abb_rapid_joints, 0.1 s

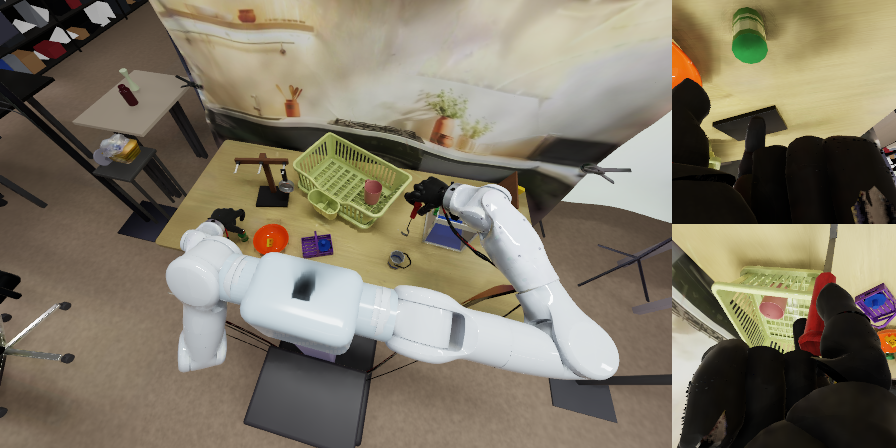R joints -73 -6 76 -122 -15 -25 30, 392 -223 337, -19 33 -93, -87 -50 0, 15, tips 19 -127 204, 13 -160 187, -4 -126 111, 10 -126 101, 20 -115 89. L joints 123 -82 -127 -120 75 -25 -27, 307 419 108, 21 -43 -88, 89 45 0, 46, tips 0 128 201, 10 181 193, -1 135 104, 16 126 89, 28 121 85. Camera -138 -92 1042, 50 12 -86, 24 -97 0
T_ROB_R: MoveAbsJ [-72.9,-6.2,76.2,-122.4,-15.1,-24.7,29.6], vmax, fine, tool0;
T_ROB_R: g_MoveTo 15.1;
T_ROB_R: Set_thumb [19.3,-126.7,204.5];
T_ROB_R: Set_index [12.6,-159.5,187.3];
T_ROB_R: Set_middle [-4.4,-125.7,110.7];
T_ROB_R: Set_ring [9.8,-126.2,101.3];
T_ROB_R: Set_little [19.9,-115.5,89.1];
T_ROB_L: MoveAbsJ [122.6,-82.5,-127.3,-119.5,74.9,-25.1,-26.6], vmax, fine, tool0;
T_ROB_L: g_MoveTo 45.6;
T_ROB_L: Set_thumb [-0.1,128.3,201.1];
T_ROB_L: Set_index [9.9,181.0,193.3];
T_ROB_L: Set_middle [-1.3,134.6,104.1];
T_ROB_L: Set_ring [15.9,126.1,88.6];
T_ROB_L: Set_little [28.5,121.4,84.9];

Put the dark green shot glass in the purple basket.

T_ROB_R: g_MoveTo 0.0;
T_ROB_R: Set_index [12.4,-159.9,187.5];
T_ROB_R: Set_middle [-4.4,-125.7,110.6];
T_ROB_L: MoveAbsJ [122.8,-82.9,-128.1,-117.4,75.4,-24.9,-24.4], vmax, fine, tool0;
T_ROB_L: g_MoveTo 49.1;
T_ROB_L: Set_index [10.0,180.8,193.3];
